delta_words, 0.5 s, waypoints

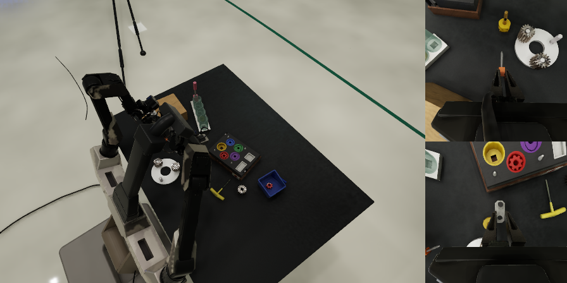R -72 957 544, 44 87 24, 50 -1 -86, 19. L -247 967 655, 62 65 -45, -58 -1 -81, 11. Camera 1038, -1 84 55, 100 1 0

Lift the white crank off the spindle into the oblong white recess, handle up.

R right 146 down 2 near 30 tipaway 1 ccw 14 close 19 L right 0 close 11
